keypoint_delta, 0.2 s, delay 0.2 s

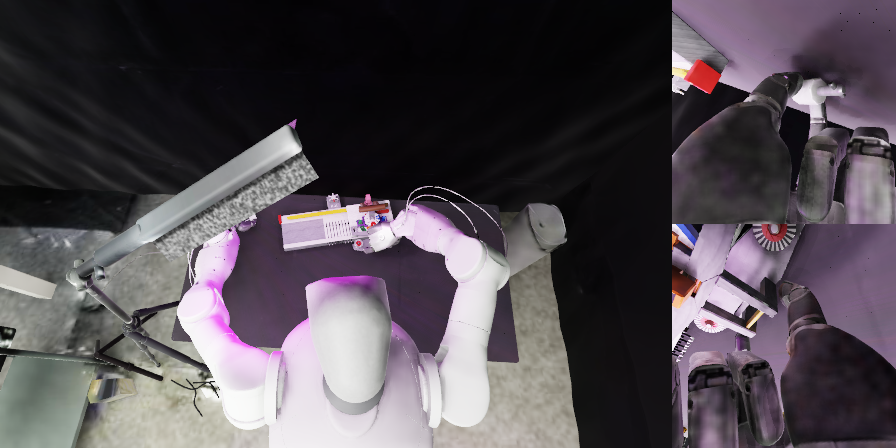R 144 1253 466, -6 97 24, 99 2 14, 57, tips -51 -63 200, -49 -132 201, -26 -79 97, -5 -80 91, 14 -85 82. L -330 1289 599, 44 86 26, -49 -1 87, 17, tips -40 89 190, -41 117 192, -22 83 95, -3 85 90, 15 90 78. Camera 1301, -1 91 40, 100 1 0

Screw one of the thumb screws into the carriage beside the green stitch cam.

R500500500495500500504500501t500500500i500501500r500500500 L502498500509500485492500515t500500500i500500500m500500500
